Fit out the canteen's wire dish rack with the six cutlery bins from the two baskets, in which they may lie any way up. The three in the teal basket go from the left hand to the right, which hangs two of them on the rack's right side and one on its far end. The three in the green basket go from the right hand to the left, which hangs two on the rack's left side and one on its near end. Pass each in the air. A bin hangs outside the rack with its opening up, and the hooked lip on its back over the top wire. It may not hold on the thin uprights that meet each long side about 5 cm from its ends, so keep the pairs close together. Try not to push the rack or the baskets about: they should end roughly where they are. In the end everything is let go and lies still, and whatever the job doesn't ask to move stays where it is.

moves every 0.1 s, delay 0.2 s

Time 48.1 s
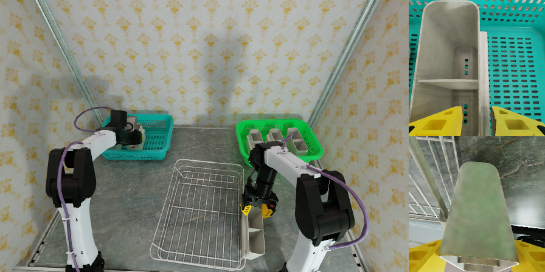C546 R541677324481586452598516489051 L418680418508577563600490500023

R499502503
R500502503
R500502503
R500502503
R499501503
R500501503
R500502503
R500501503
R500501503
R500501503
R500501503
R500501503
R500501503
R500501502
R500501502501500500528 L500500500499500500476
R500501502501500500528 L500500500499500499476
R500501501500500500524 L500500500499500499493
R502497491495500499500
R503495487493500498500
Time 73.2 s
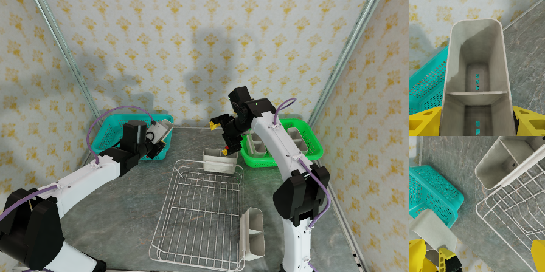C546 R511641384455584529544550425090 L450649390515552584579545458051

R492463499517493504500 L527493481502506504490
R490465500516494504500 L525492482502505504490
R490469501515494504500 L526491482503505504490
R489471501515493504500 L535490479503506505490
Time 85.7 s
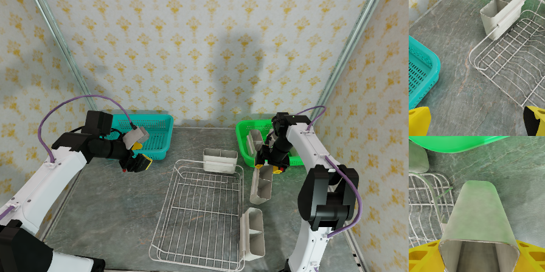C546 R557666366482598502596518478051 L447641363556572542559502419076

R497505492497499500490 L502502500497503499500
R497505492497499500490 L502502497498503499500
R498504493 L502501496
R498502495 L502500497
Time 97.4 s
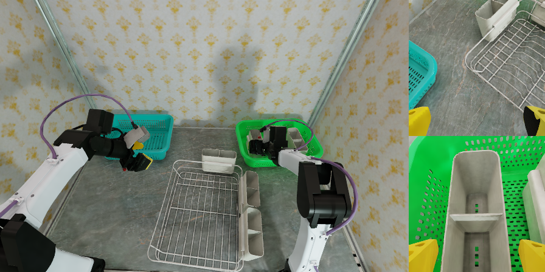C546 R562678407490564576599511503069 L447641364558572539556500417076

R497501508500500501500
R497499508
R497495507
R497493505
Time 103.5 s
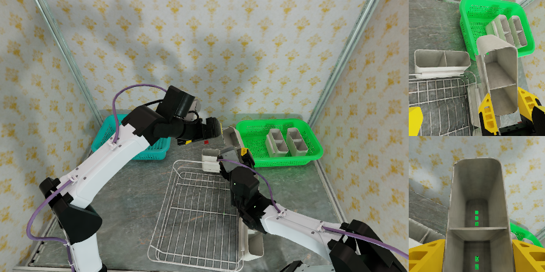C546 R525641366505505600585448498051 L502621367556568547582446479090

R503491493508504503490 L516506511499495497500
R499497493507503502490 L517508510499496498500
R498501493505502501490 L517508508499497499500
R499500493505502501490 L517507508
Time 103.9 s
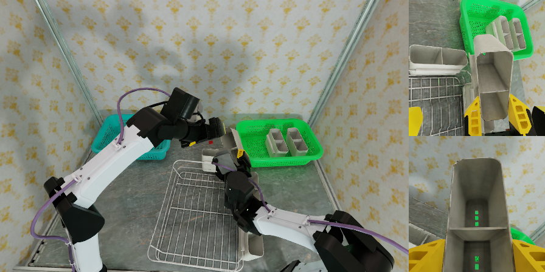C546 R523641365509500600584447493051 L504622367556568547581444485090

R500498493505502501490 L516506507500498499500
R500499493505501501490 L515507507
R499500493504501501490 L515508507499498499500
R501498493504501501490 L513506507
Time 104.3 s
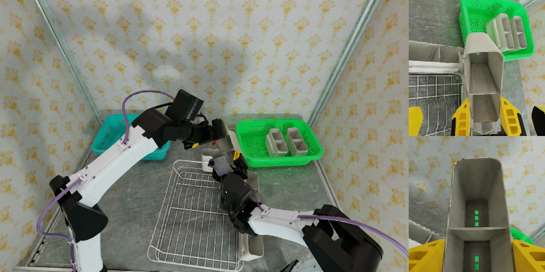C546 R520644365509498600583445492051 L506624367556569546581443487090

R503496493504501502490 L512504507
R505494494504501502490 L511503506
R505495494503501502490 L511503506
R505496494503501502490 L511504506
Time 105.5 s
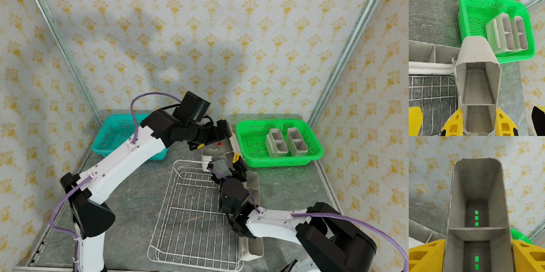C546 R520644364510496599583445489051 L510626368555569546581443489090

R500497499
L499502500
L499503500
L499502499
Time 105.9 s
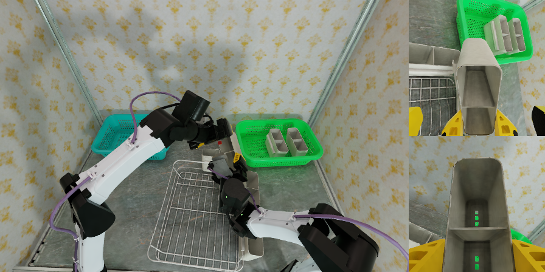C546 R520643364510495599584446489051 L510625368556568547581442488090

L499502500
L499502500
L499502500
L499502500
L499502500
L499502500
L499502499
L499502499
L506509505
L512514511499500502500
L512515511
L513515512
L510510508
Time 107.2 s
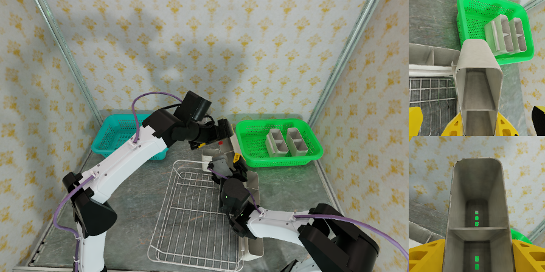C546 R520643364510495599583446489051 L512627370555569547581443489090

L511502508501500499500
L512500509
L511499508
L509501506
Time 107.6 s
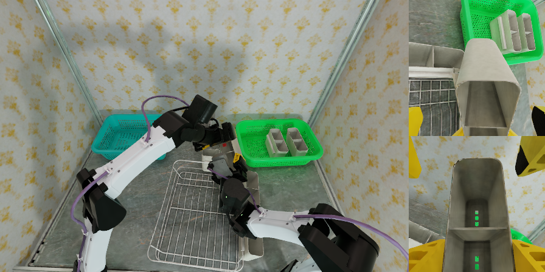C546 R520644364510496599583446489051 L514633373553572545583445490090

L509500505
L509499506501500499500
L509499506
L509500505
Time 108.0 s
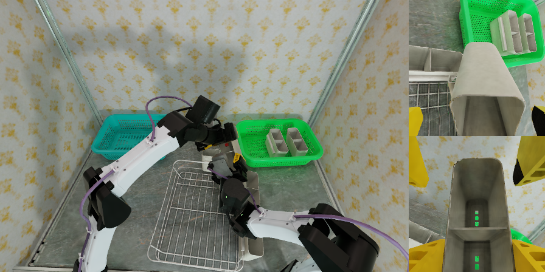C546 R520644364510496599583446489051 L516635374553572545583445490090

L505501501
L504499500
L504497499
L504497499
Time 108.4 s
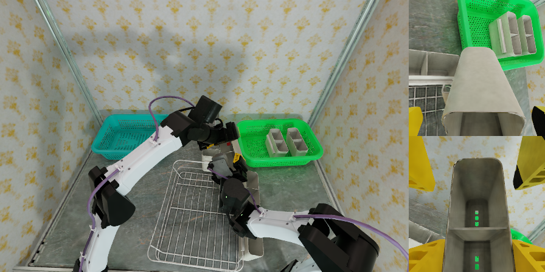C546 R520644364510496599583446489051 L518636376553571545583445490090

L503497499
L503497499
L503497499
L503498499
L502500499
L500503499
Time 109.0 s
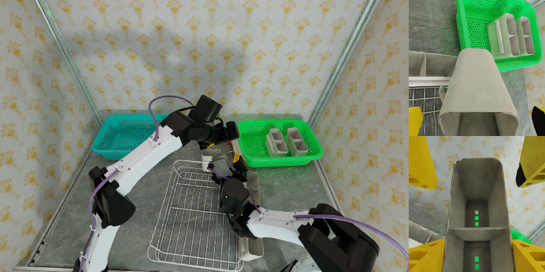C546 R520644364510496599583446489051 L518635376554571546582444490090

L499503500
L499502500
L499502500
L499502500
hold
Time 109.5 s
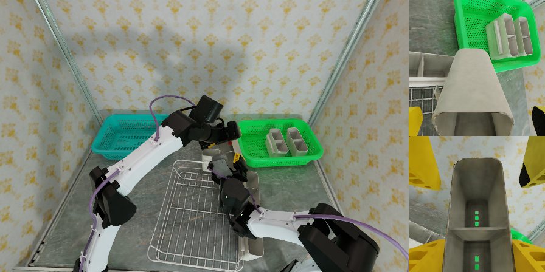C546 R520644364510496599583446489051 L519635376554570546582444489090

hold
hold
L499499499500500501460
L499499499500500500460
L499500500500500500460
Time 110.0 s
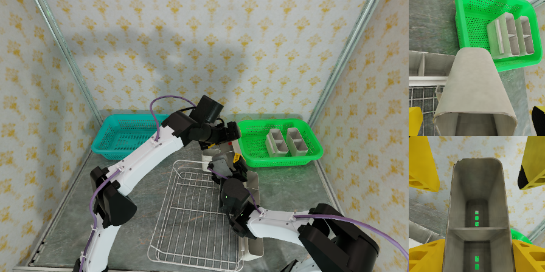C546 R520644364510496599583446489051 L519635376554571545582444490080

L500501500500501500460
L500501500500501500460
L500501500500501500460
hold
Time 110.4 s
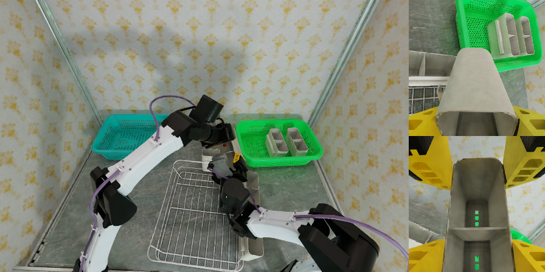C546 R520644363511496599583446489051 L519635376554571546582444490052

R500500501500499500526
R500500500500499500526
R500500500500500500523
hold
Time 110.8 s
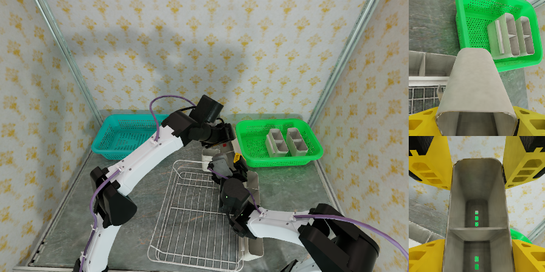C546 R520643363511495599583446489064 L519635376554571546582444490052

R500502501
R500502501
R498501491501497501500 L500498500
R495499482501493501500 L501498500
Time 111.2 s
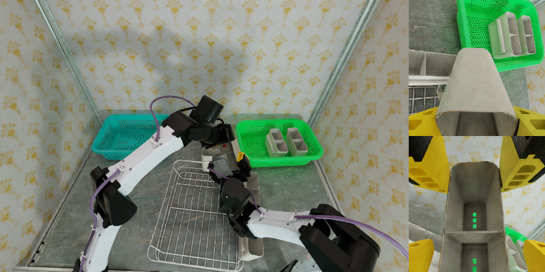C546 R521643363511495599584446489076 L519636376553571545583445490052

R495498468501489501500 L501497500
R497499459499486500500 L501496500
R507494466497487498500 L502495506503503499490
R516490477495490496500 L503493512506505498490
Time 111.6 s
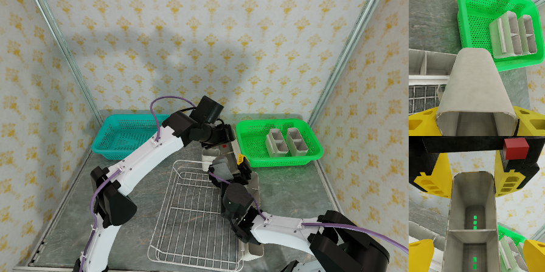C546 R519640357505493600586449492076 L518636376553572545583445490051

R515498489494493495500 L504493512506505498490
R513507498492495493500 L498495497504508502490
R511513505490496491500 L490499481501510506490
R514507507490496492500 L485501467499512509490
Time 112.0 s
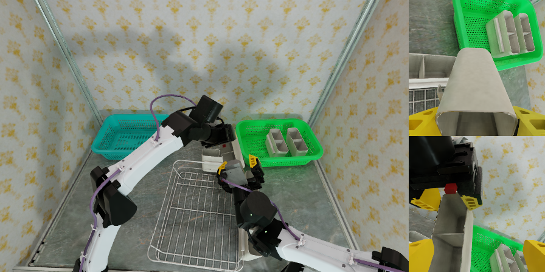C546 R525629349498489599588453497076 L519635376555571545583446485051

R509502504492496495500 L486492469499510506490
R509497507492496497500 L483475464502511504490
R510498510491496496500 L483469458503513504490
R516496514490497496500 L481474449502515506490
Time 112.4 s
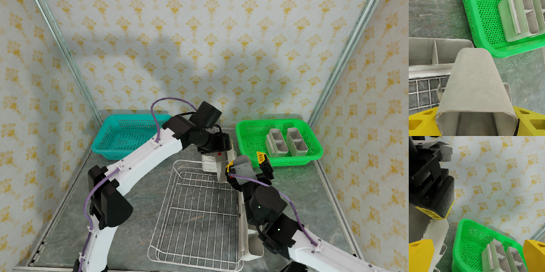C546 R531627350497495600586448500076 L515642372551578538586454479051

R517495517488496498500 L482478444502517508490
R515498521487495499500 L482484443502518510490
R512503522485495499500 L481488447502517510490
R509513527483495500460 L480490447502516511490
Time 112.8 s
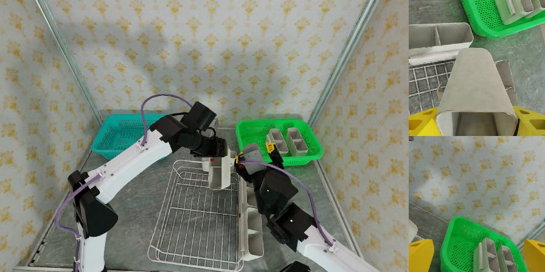C546 R539621354499500600585447501076 L510637360550580533585460467051

R506520531480495500460 L478490447502516512490
R505523530481495501463 L479490452502515511490
R506525529481496503483 L478491452503516511490
R508526529481497506492 L476494451503516512490
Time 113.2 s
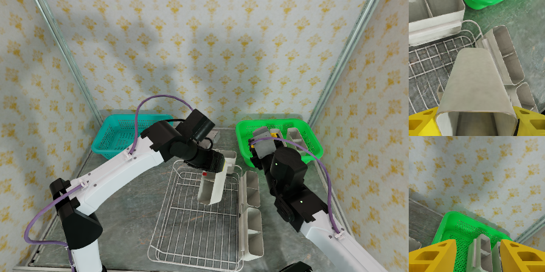C546 R545618363500511599585447506033 L506636346547584526582469452051

R508525526483498506500 L477495455503515512490
R509528526483498507500 L478496454503515512490
R510531526482499508500 L477497454504516513490
R510529523484499508500 L477499459504514512490
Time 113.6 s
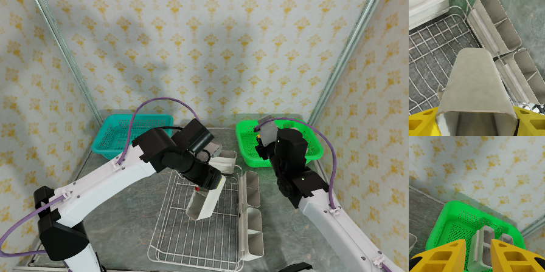C546 R550621372501525597587451512021 L502636333544588519575476438051

R512532523484500510500 L477500457504515512490
R513535522484501511500 L477501457504516513490
R511530520486501510500 L479501463504513512490
R512534520485501511500 L480502461504515512490
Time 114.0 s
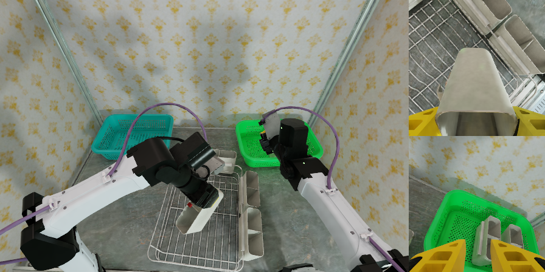C546 R556627379501537593590459516021 L499637321539591515565484426051

R514536521485502512500 L478504460505516513490
R513532518487502511500 L478503466504513512490
R514537518486503512500 L479504465505514512490
R514539518486503514500 L479506465505515512490
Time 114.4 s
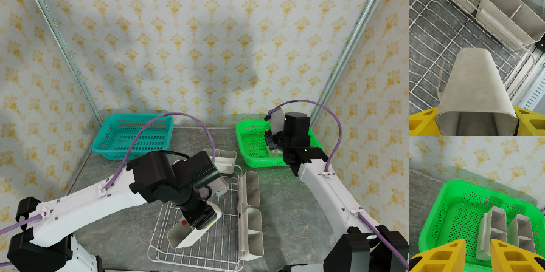C546 R562633386501547588593468516021 L497639309533594511552492415051

R512534516488503512500 L480505470505513511490
R514538516487503513500 L481506468505515512490
R514540517486503514500 L482507468506516512490
R512535515489503513500 L482506473506513511490
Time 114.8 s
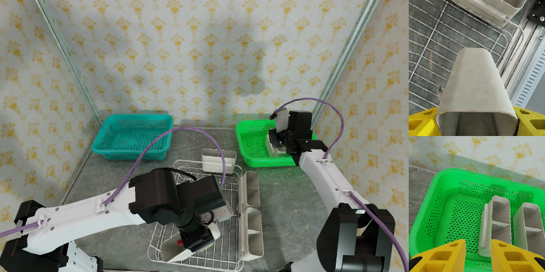C546 R568641391500555583597478515021 L496642298526596508538498407051

R514540515488504514500 L482510471506515512490
R513544514487504515500 L484512472506516513490
R511537513489504513500 L484510477506513512490
R511540511488504513500 L487513474506515513490
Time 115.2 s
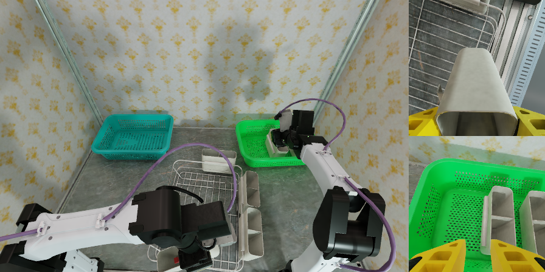C546 R573648396498562579599489512021 L496645288522597508522503402051

R508541509488503513500 L488519473507516515490
R505534508491502511500 L488520479507513514490
R505535505491502509500 L489523477507514515490
R503533503491502508500 L491524478508515515490
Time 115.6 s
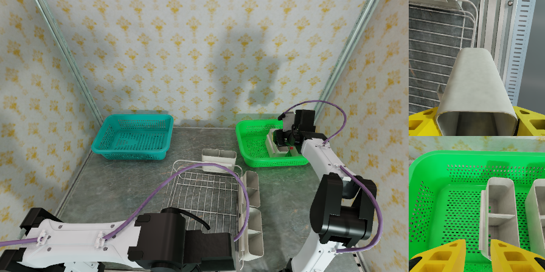C546 R577656401495566575600499508021 L496648278519598507504507400051

R502529503492501506500 L492519482508513513490
R503525502494501505500 L495524487507511513490
R503521500495501504500 L498524496506508511490
R503518500495501504500 L500525499506506510490
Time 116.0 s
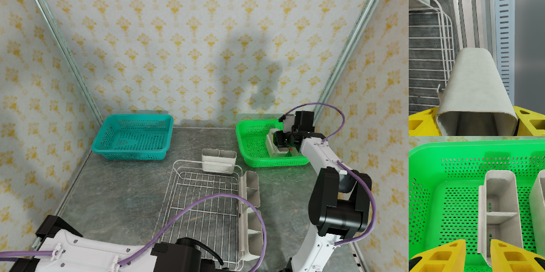C546 R579661403494569572600503506021 L497654269511599509488510401051

R503518500496501503500 L500524498506506510490
R502518501496501503500 L497517499506504508490
R502518500496501503500 L494514502505503508490
R502518500496501503500 L492512505505501508490
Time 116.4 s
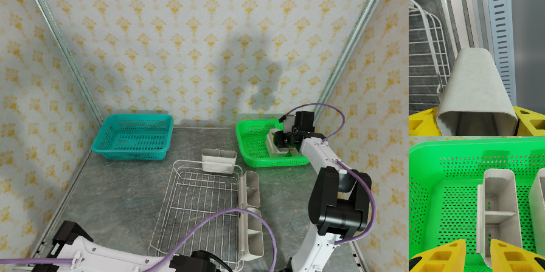C546 R579661403494569572600503506021 L499661267506599510481511402051

R502518500496501503500 L490513507505500509490
R502516500496501503500 L490515507505500509490
R501511500497500502500 L489514508505500509490
R499504500 L489514509504500510490
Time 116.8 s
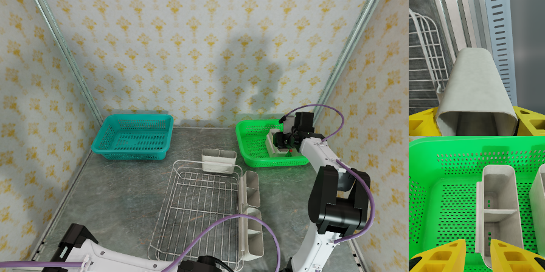C546 R580664403494571571600504505021 L500664266504599510480511403051

L489514509504499510490
L489512508504499509490
L489508507504499508490
L488505507504499507490
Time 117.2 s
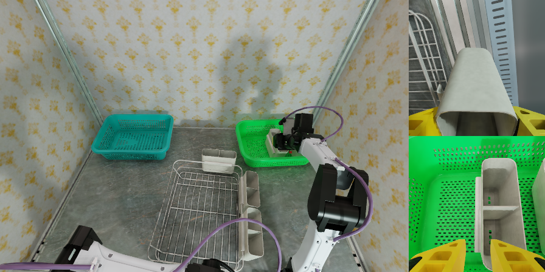C546 R580666403493572569600505504021 L500667266500599511479511403051

L488504507504499507490
L488504507504499507490
L488504507504499507490
L488503507504499507490
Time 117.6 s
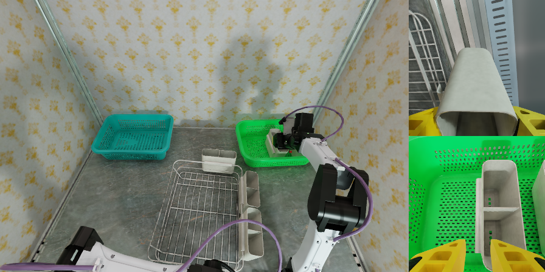C546 R580665403493571570600506505021 L500667266500599511479511403051

L488502506503499506490
L490500505502499504490
L494500503
L496500502
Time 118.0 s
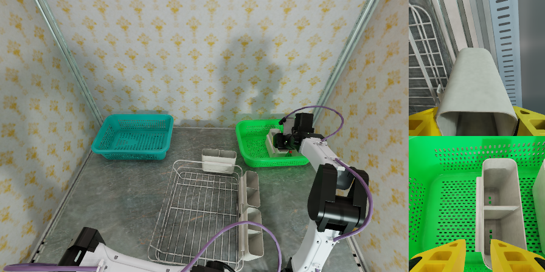C546 R580665403493572569600506504021 L499668267496599514478512403051

L498499501
hold
hold
hold
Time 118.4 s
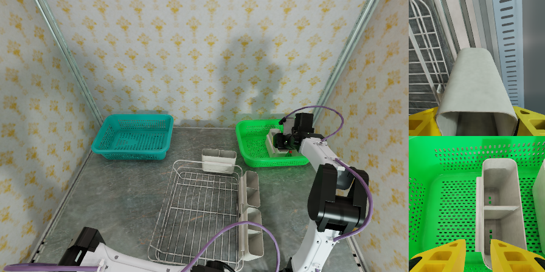C546 R580665403493572569600506504021 L497669268494599515478513403051

hold
hold
hold
hold
hold
L501498499
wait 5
R501506504 L502498508
R501512509499500500500 L504497516
R501520515497500501500 L505498523500497500490
R501525519497500501500 L506499524500496500490
R500525517497500501500 L506501518500497500490
R499524513497500501500 L507503514500499501490
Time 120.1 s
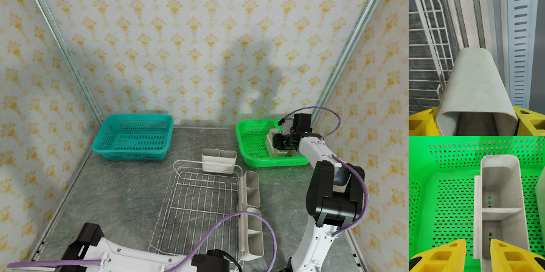C546 R580670406492574567600506504021 L498669273493599514484513402051

R499518510498500501500 L508508509500500502490
R498513509499500500500 L509512506500500504490
R498507506 L509517505500501505490
R498502504 L508519505500501506490
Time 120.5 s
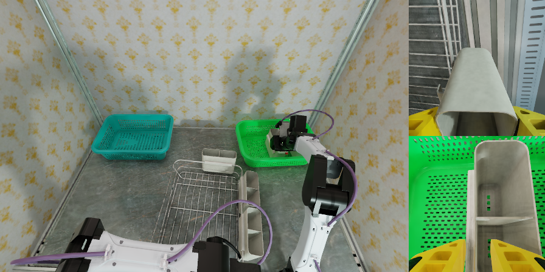C546 R581678409492577564600507504021 L498669278492599514489513401051

R497500503 L506515504500501505490
R497499503 L507513504500502504490
R497499503 L507511504500502503490
R497499503 L507511504501502503490
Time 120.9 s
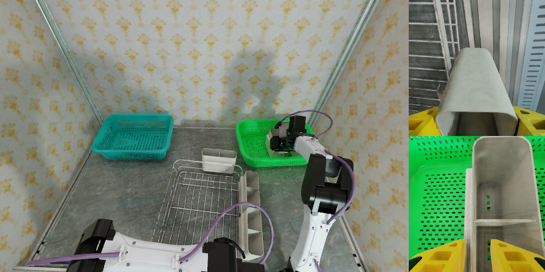C546 R581680410492577563600508504021 L499673278487598513490512401051

R498499503 L507513504501502504490
R499499503 L507514504501502504490
R500499502 L507511504501502503490
R501499502 L506509504
